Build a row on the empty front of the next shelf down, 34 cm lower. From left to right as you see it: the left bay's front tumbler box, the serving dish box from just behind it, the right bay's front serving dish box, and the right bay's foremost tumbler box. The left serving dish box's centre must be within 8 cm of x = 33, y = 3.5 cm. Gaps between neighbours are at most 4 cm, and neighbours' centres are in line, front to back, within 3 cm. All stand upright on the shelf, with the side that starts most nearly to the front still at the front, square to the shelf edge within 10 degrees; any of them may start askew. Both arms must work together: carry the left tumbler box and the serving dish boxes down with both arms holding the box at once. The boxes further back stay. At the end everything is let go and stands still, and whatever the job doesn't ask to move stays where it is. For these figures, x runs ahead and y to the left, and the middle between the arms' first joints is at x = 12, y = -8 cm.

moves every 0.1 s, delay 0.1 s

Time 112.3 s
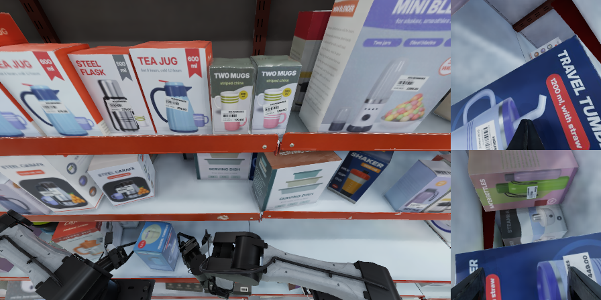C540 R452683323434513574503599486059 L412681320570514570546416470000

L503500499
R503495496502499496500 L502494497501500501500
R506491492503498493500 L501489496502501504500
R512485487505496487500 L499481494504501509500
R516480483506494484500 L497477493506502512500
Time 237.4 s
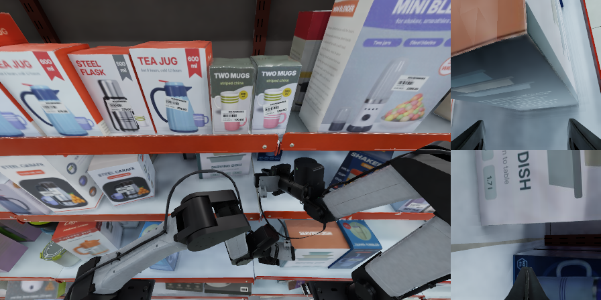C540 R535617358453534581501408539000 L552683314571566526495540409060

L498485503
L500485503
L502487502
L504489501
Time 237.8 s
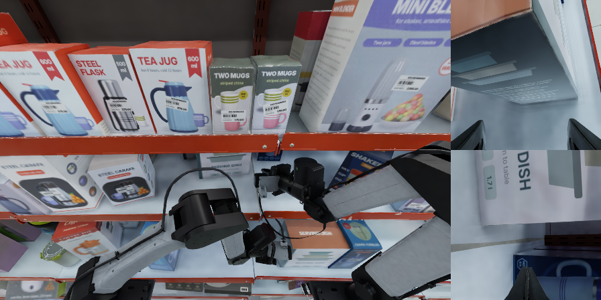C540 R535617358453534581501408539000 L550682314571566526496540409060

L505489501
L506489501
L506489501
L505489501
L506489501
L505489501
L505489501
L506489501
L506489501
L506489502
L506489502
R500500501 L500481498502499498500
R500501502500501499500 L493474495504497499500
R499501503 L488466492506496499500
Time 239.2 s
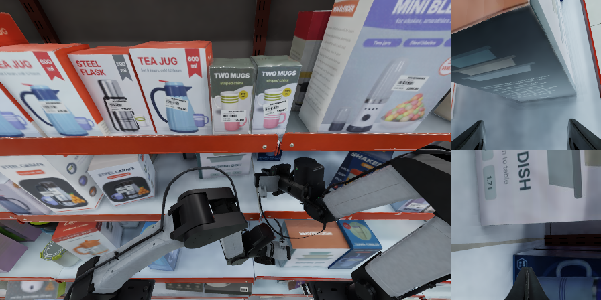C540 R535617358453534581501408539000 L548681314570567526496540408060

R499502503 L486463493508495498500
R500503503500501498500 L485464491508495499500
R500504503 L483467492508495500500
R500504503 L481468496508495500500
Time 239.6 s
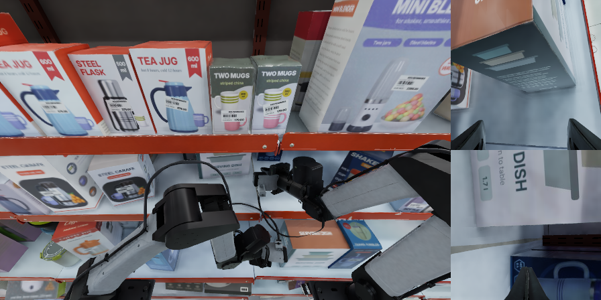C540 R535617359453533582502408538000 L541672311569565531498545411060

R500504503 L481467498508495500500
R500503503 L480467499508495500500
R500502503501500498500 L479466500508496500500
R500502503 L478466501508497501500
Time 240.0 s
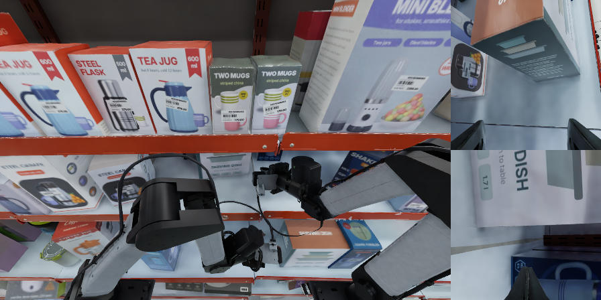C540 R534617359454534582501408539000 L534663309568564537501550413060

R500502503502501498500 L477466503508497501500
R499501503 L477467504508498501488
R499502503 L475470505508498502488
R500502504 L474472505507498502487
